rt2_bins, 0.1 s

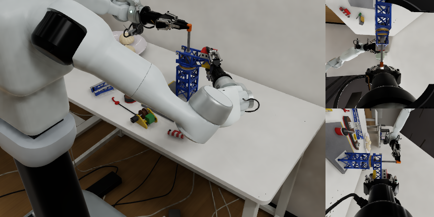R 634 -188 218, 65 76 1, -1 0 100, 66. L 614 -110 322, 14 -99 0, 99 14 1, 17. Camera -436 -816 919, 62 49 -61, 62 -79 0

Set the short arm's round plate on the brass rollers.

0 128 128 128 128 128 128 32 128 128 120 128 128 128 255
